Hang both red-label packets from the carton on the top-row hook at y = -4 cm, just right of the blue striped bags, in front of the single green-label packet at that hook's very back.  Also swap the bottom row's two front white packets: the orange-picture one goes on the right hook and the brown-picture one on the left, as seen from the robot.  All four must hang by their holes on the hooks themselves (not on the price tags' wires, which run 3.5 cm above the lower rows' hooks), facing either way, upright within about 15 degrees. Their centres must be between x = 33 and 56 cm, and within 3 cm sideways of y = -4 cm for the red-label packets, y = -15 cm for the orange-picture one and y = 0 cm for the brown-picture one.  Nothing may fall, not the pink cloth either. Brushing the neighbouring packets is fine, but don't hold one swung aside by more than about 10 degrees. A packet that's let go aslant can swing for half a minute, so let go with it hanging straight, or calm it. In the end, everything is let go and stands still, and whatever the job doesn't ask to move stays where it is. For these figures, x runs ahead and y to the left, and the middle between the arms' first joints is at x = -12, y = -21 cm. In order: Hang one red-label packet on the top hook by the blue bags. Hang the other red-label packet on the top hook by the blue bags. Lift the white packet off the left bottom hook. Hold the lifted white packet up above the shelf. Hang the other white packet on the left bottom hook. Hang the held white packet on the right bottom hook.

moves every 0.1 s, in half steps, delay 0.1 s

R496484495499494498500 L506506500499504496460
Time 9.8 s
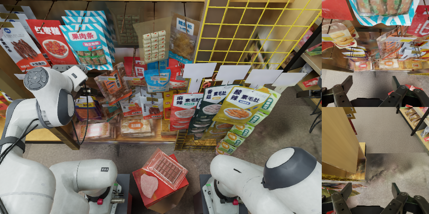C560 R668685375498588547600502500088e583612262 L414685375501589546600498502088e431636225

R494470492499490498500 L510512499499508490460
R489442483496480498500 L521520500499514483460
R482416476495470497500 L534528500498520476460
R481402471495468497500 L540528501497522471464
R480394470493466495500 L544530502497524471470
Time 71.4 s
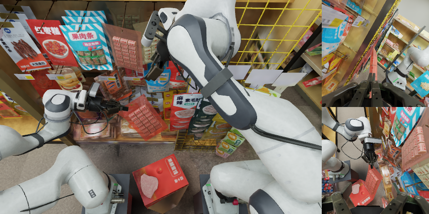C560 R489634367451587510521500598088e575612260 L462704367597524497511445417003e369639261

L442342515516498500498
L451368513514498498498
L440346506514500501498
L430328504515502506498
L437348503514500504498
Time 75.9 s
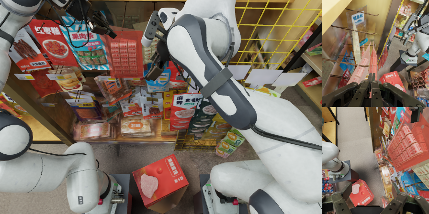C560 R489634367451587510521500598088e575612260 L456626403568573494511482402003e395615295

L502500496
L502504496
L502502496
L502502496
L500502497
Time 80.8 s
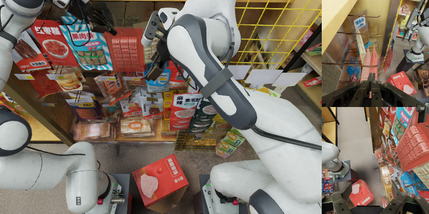C560 R489634367451587510521500598088e575612260 L456628409571570498504493400003e393616297

hold
hold
hold
hold
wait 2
R494504500497504500500 L497500500498500501514
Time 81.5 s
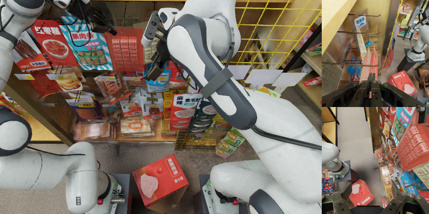C560 R489634367451587510521500598088e575612260 L456629410570571498504494400003e393616298

R490510498494506500500 L497500500498500501511
R479518494488512502500 L497498500498500501511
R471526493484518503500
R462534492478524502500 L496496495500498497500
R460542492476528502500 L496492495502496493500
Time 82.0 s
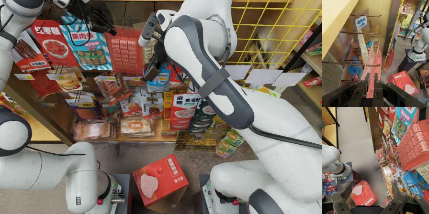C560 R487636366451587508524504597088e575612260 L456628410570571499504494400014e393616298

R457544492473532502500 L491478495505490481500
R457546492471534503500 L487466490508486469500
R458546494471534503500 L483456480509482458500
R459546495471534503500 L484448472510480450500
R459546495471534503500 L481452456506480451500
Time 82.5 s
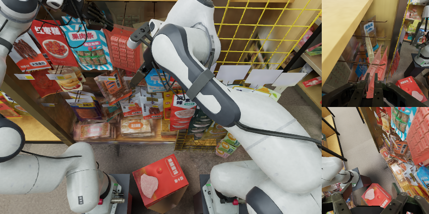C560 R477644363450586502541522589088e573612263 L452624414576564510513500401014e389618292

R459546495471536503500 L481460443502480456500
R459546495473536502500 L483478423493482467500
R458548494473534502500 L484492409487484475500
R461544494473532502462 L486514399476490478500
R464542494474532501462 L488532398470494480500
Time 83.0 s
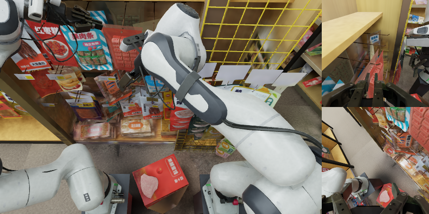C560 R469652361448585496556538574088e571611265 L444618406584549522526499403014e380624277

R473534499480526501464 L493538411472498482500
R476532499480524501481 L496548412468502480500
R476530499480524501500 L495552410465504480500
R476530499480524501500 L495556410465504480500
R477534498482526500500 L489558410464504478536
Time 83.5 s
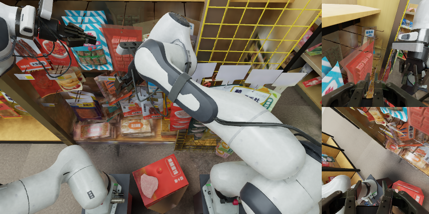C560 R462657360446584493565548559050e570611267 L439626393587547517528482406014e377629265

R480536498482526500500 L487558407462504477536
R483536499483526501500 L488556408462504477536
R487540497482528500500 L492560413459502477523
R490544498482530500500 L494564419455500475509
R494538500485526497500 L502550433462500477500
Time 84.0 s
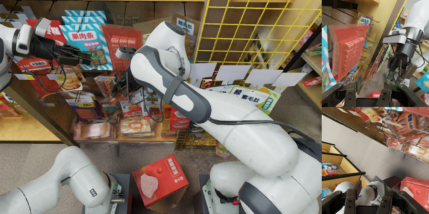C560 R458663359443582491572555543050e569611268 L434638381590543507526461412050e375634258

R497542500483528499500 L507554447461496475500
R497546500483532499500 L511560457455494475500
R499554498480536498500 L513570463450492472500
R500560497479538497500 L513576466446490470500
R502560496479540497500 L511580470445488468500
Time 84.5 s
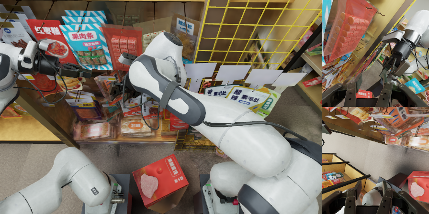C560 R456671358442581491578559523050e568611268 L432652375594534501524438425050e375636254

R503558497479540497500 L511580473444488471500
R506558498479540497500 L510580478443486472500
R506558498481540495500 L509580482443486472500
R506558498481540495500 L507582489443484475500e518478506
R506556498481540495500 L506586492443484475500
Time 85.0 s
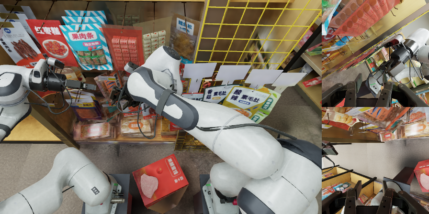C560 R454681357440580493580559496050e567611267 L432669371598519498516415450050e374638253

R506556498481540495500 L505586493443482475500
R506556498481540495500 L505586496443482475500
R506556498479538497500 L504588499442482478500
R506558498479538497500 L506590500442484478500
R504554499482536497500 L506590508445484481500
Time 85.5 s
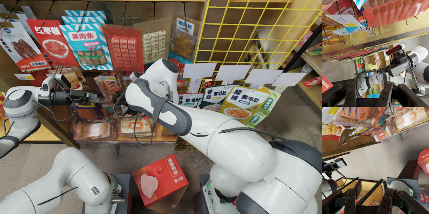C560 R453691356440580495577556469050e566612266 L431686368600507502507402480050e373637255

R503552500482534497500 L507592512448484481500
R503542500485528497500 L507576515456486485500
R501540502485526497500 L506576516458484488500
R501538502486526499500 L504578517460484489500
R500540503486526499500 L501582517460484489500e485500544
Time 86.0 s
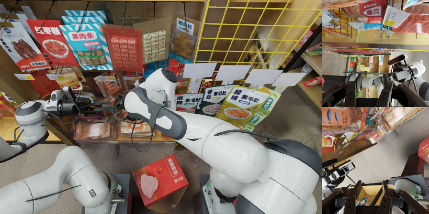C560 R453699355440580498571551451050e564612266 L431701369600500507499400504050e371636262

R501542502486526499500 L501586517458482488500e478508545
R503542500484526500500 L501588517458482488500
R506540500484526500500 L503584516461484488500
R508540501484526500500 L501584517461484488500
R513540503486526502500 L500582518460484487500
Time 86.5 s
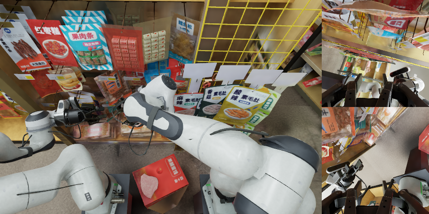C560 R453706354439580500561546435050e563612268 L431721371599499516494404528050e365640271

R514538501486526502500 L498578523462482485500
R518538500487526503500 L495576525463480484500e456560519
R520538499487526503500 L493574532463480481500e452572514
R520538499487524503500 L491572533465480480500
R522538498485524504500 L491576533465480480500
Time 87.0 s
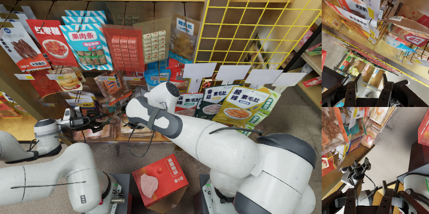C560 R455712355437578502548541423050e563612269 L431739371597501523489414549050e360645279

R520536496487526506500 L493580532465480480500
R522536495487526506500 L494580531465480483500
R522538492487526506500 L493582532463480481500
R524540491487524506500 L493582535463480481500e463590512
R521536490488522505500 L491572536466480481500e468584509
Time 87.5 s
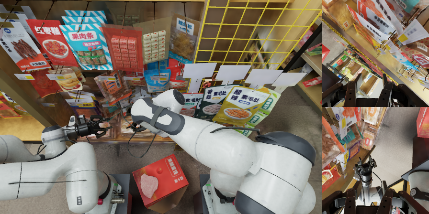C560 R459718355434575506533535412050e563611270 L430757374595502531480427565050e353657283

R525540492487524506500 L492572543465478477500
R525542492487526506500 L493574548461476473500
R520534493490520503500 L494554542471480478500
R522538492490520503500 L493556548468478475500
R523540494488524507500 L491560552465478474500
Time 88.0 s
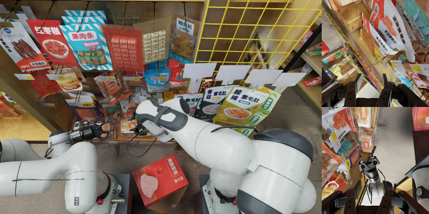C560 R463724354432573510516527405050e563611272 L431771378592501538469444577050e349671288

R528546492486528509500 L488570557460476471500
R532554491485530507500 L489578559457474471500e490598516
R533554493484530506500 L491582560456472469500e493602514
R532554494482530507500 L489584562456472466500
R530550498484530509500 L488582560456470466500
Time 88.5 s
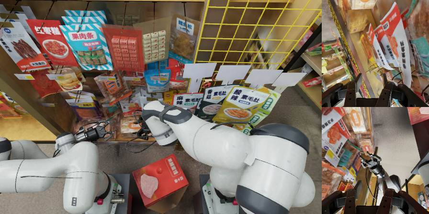C560 R468732353430569516494517402050e563610275 L431785384588500547455469584050e347684293

R530548501485528507500 L485580557459472469500
R524536503491520505500 L486558548469478476500
R519530505493516504500 L485546544472480479500
R517524504494514502500 L482538541475482482500
R517522504494512502500 L480534538476482484500
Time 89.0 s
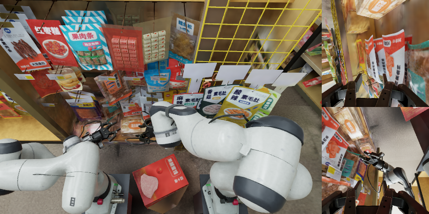C560 R471739353430568521478507403050e562610279 L431798390583498555445492583050e347697296

R515520503497508503500 L480528532480484485500
R513518503498508501500 L482524528484484487500
R511516504498506501500 L481520527485484489500
R510516502498506501500 L482518525485486489500e504510515
R510514502498506501500 L482516525487486490500e504506517
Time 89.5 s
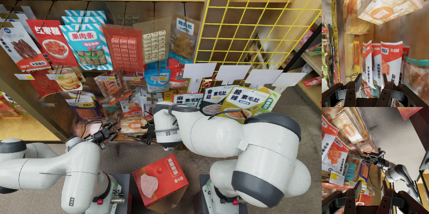C560 R473742353430567524470502405050e562610282 L431804393581500559441504581050e348702298

R510514502 L482514523488488492500
R510514502500504500500 L482508523489488491500
R510514502500504500500 L482506523491488489500
R510512502 L480502520492488491500
R507508502 L480498517495488491500e501500504
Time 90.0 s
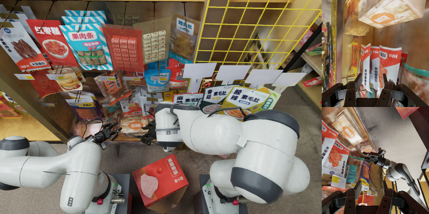C560 R474744353430567525466499406050e561610284 L431808395579501561439511579050e349704301

R507506502 L480496517496490493500e500498503
R505504503 L482492515498490494500
R505504503 L480490517498490494500
R505504503 L480488517498490494500
R504504502 L483488511499492496500
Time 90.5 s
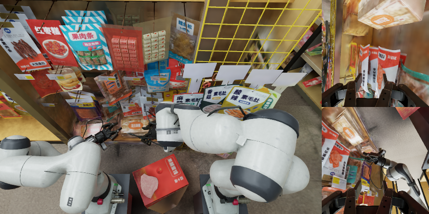C560 R475744353430567525465500406050e561610284 L431809396578501563438514577050e349704302

L487490506
L491492502
L494494500
L496494498
L497496497
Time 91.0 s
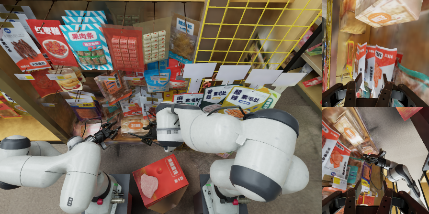C560 R475745353431567526466501406050e561610285 L429808397576500565436515575050e349704302

L497496497
L497496497
L497496497
L500496497
L502496496
L503496497
L503496497
